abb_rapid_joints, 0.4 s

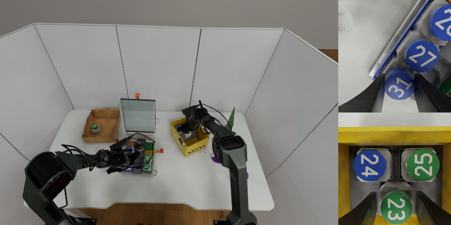R joints 14 130 -100 4 45 -15, 498 -159 76, 27 15 -95, 46 -89 -1, 43. L joints -36 103 -45 32 28 -98, 283 156 74, 32 5 -95, 52 -84 13, 32. Camera -103 -45 923, 65 -1 -76, 1 -100 2
T_ROB_R: MoveAbsJ [14.4,130.2,-100.0,4.2,45.4,-14.8], vmax, fine, tool0;
T_ROB_R: g_MoveTo 42.5;
T_ROB_L: MoveAbsJ [-36.5,102.7,-44.8,31.8,28.4,-98.4], vmax, fine, tool0;
T_ROB_L: g_MoveTo 32.4;

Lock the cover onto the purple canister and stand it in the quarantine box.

T_ROB_R: MoveAbsJ [14.4,127.5,-101.9,3.9,50.2,-14.3], vmax, fine, tool0;
T_ROB_R: g_MoveTo 41.9;
T_ROB_L: MoveAbsJ [-36.9,102.9,-45.0,32.4,28.9,-99.2], vmax, fine, tool0;
T_ROB_L: g_MoveTo 0.0;
